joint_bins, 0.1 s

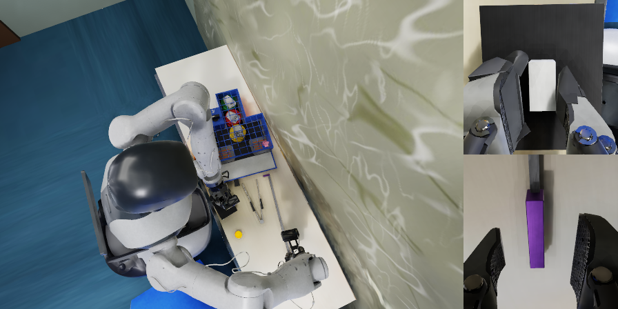R joints 50 -63 -93 -81 -22 -48 -7, 449 -386 83, 2 14 -99, 99 -12 0, 46. L joints 135 94 -126 -125 -35 7 16, 235 -84 74, 7 -63 -77, -98 -20 8, 17. Camera 227 -186 1360, 9 23 -97, 94 -33 1

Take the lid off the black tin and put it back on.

128 128 128 128 128 128 128 96 127 131 126 127 124 134 126 3
